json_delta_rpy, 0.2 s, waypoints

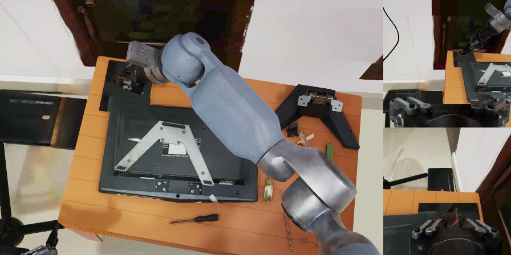R 628 152 41, 24 54 -81, 95 -29 9, 20. L 292 327 188, 78 -22 -59, -25 -97 4, 103. Camera 153 29 1135, 29 -3 -96, -12 -99 0

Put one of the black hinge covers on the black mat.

{"right": {"position": {"x": 3.2, "y": 0.8, "z": -12.0}, "rotation": {"roll": -0.6, "pitch": 0.0, "yaw": -0.1}, "grip": 0.13}}
